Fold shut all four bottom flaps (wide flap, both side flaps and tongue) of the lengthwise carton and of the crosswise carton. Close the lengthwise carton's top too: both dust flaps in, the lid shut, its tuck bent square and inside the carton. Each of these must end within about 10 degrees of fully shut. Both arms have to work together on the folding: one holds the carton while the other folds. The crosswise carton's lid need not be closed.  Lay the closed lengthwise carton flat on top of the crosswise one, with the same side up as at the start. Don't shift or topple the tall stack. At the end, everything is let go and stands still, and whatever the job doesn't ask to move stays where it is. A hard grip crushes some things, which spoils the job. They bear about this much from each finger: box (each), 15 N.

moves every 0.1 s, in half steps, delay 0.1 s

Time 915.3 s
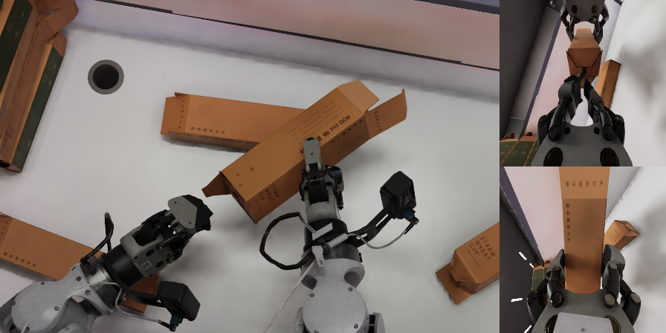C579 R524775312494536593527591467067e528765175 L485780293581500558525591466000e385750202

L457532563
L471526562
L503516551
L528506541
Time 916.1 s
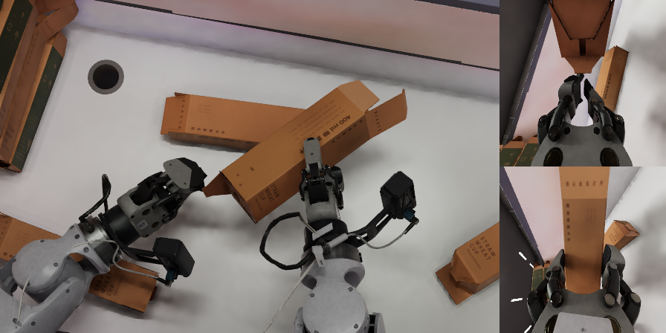C579 R524775312494536593527591467067e528765175 L487783304581500559524591467000e389754208

L537476457
L537482463
L531486474
L526490486
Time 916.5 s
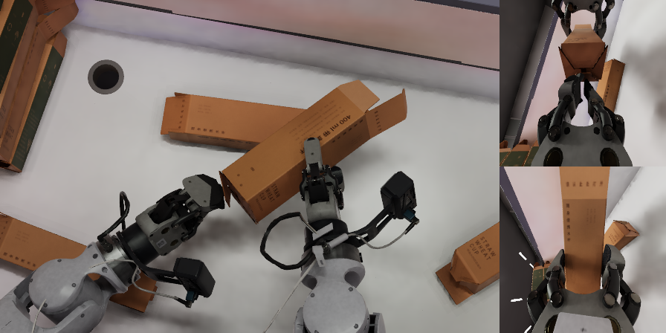C579 R524775312494536593527591467067e528765175 L494779298581500559524591467000e390754206

L513494493
L503496497
hold
hold
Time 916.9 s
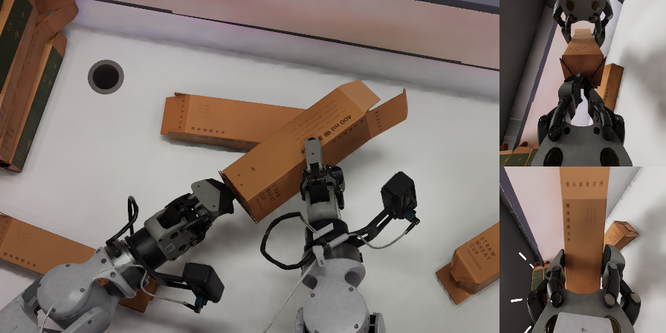C579 R524775312494536593527591467067e528766174 L495778297581500559525591467000e388753204

hold
L475500481
L448500462
R501494496517488474500 L441500456497504505515
R504490491533474447500 L447492457495508507515
R509502484537468436500e615508474 L478476476496514509540
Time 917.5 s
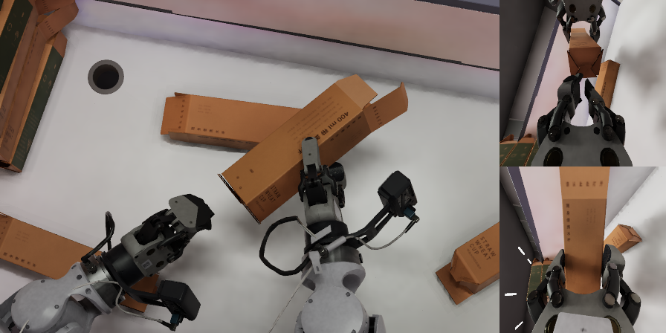C579 R524772312491524597545588482067e535766173 L485777289582502557522591465013e382748202

R511504483536468434500 L506470492494520512538
R509504484536468434500 L517460504496518509540
R509498486537468436500 L516466509498514509531
R511500487537468436500 L512476508499512506531
